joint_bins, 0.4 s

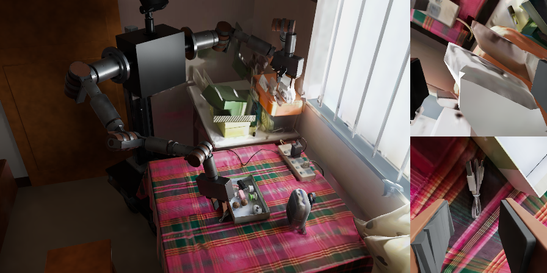R joints -32 80 67 -43 26 82 -83, 678 -211 61, 24 8 -97, 94 22 25, 33. L joints -153 -54 124 -105 -75 131 24, 478 427 344, 0 2 -100, -100 -3 0, 72. Camera 1400 -949 1117, -61 55 -56, 67 74 0

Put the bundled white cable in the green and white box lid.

128 131 130 147 126 112 120 109 128 128 128 128 128 128 128 254
